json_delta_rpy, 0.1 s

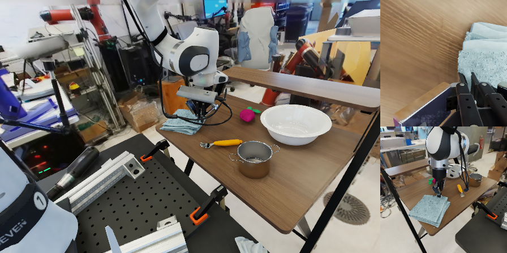R 545 217 32, -10 15 -98, -52 83 18, 10. Camera 177 -334 425, 42 74 -53, 81 -57 -15

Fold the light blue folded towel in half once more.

{"arm": {"position": {"x": -0.2, "y": 0.0, "z": 3.4}, "rotation": {"roll": -0.4, "pitch": 0.0, "yaw": -0.2}, "grip": 0.00}}
